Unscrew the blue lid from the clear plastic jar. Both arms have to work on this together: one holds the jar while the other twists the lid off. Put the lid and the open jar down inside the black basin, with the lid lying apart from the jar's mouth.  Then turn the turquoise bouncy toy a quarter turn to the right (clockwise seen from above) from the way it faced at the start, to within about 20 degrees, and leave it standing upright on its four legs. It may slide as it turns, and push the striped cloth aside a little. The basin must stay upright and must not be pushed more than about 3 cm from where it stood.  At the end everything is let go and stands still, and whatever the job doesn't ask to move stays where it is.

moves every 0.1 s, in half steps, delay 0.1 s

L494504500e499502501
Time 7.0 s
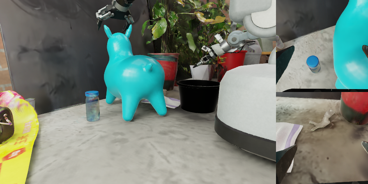C512 R595522562433561542550497586102e710451471 L471479444458558570587502550102e554438316

L482518501504500499500e497506506
L463538499509498498500e495512510
L447562492513496496500e491518514
L438582489513498496500e489524518
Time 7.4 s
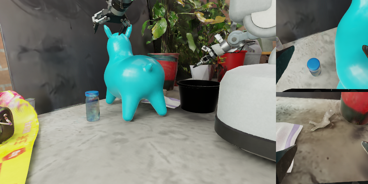C512 R595522562433561542550497586102e710451471 L466483444458554573587499550102e553440317

L437602479511498498500e486528524
L440614474513500499500e483528526
L450626467510502499500e480530529
L463634460506504500500e479530530
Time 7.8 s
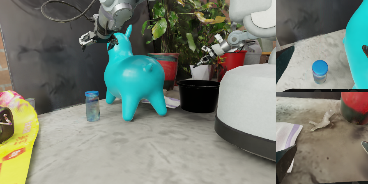C512 R595522562433561542550497586102e710451471 L454501442459545579587494548102e550445322

L479634457503508503500e479528530
L496630455500510503500e479526530
L506620454498512504500e480522529
L516606458497514503500e482520528
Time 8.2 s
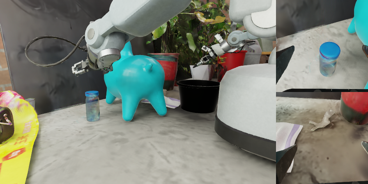C512 R595522562433561542550497586102e710451471 L451524435464541584591496541102e546450327

L519590461496512501500e484516523
L517566471497508503500e488512517
L512542481497506503500e494506511
L507520490e498502504
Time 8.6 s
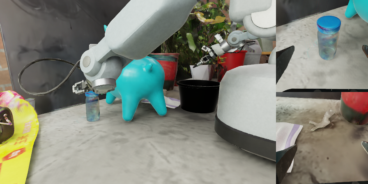C512 R595522562433561542550497586102e710451471 L455540428470542586594499534102e543453332

L501504499
hold
hold
hold
L493508525499500499484
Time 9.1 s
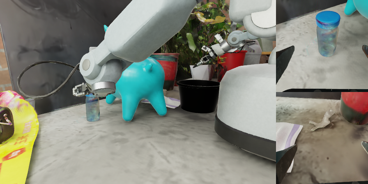C512 R595522562433561542550497586102e710451471 L455541427470542586594500533102e542454333

L485514549499500499484
L478516561501500501488
L478522559
L487516533
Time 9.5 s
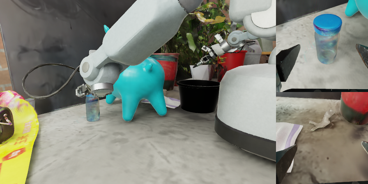C512 R595522562433561542550497586102e710451471 L452543437470542586594500533086e540457338

L488516528
L486522526
L489518535
L492510518
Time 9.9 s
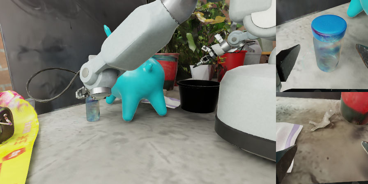C512 R595522562433561542550497586102e710451471 L450547443470542586594500533086e538461345

L494510514
L494512514
L495512518
L494510514
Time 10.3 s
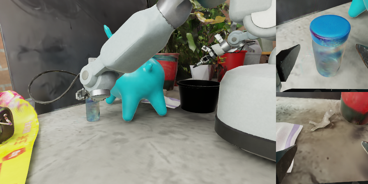C512 R595522562433561542550497586102e710451471 L448549446470542586594500533086e536462349

L495510513
L497508514
L498508513
L498506510
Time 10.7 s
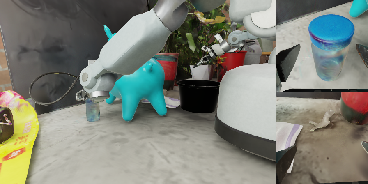C512 R595522562433561542550497586102e710451471 L447550449470542586594500533086e535464352

L498504504499500499460
L499502501499500499460
L500502500500500500460
L500500500500500500460
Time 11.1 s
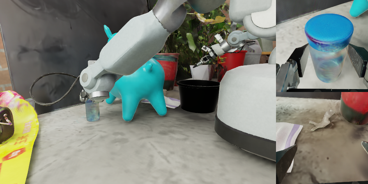C512 R595522562433561542550497586102e710451471 L447551450470543585594500533055e535464353

L500500500500500500460
L501500501500500500460
L500500500500500500460
hold
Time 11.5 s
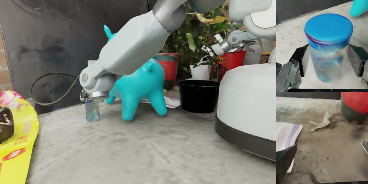C512 R595522562433561542550497586102e710451471 L447551450470543585594500533054e535463352

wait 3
L503472489
L508446479
L505428473
L509424478
L511424479503500503490
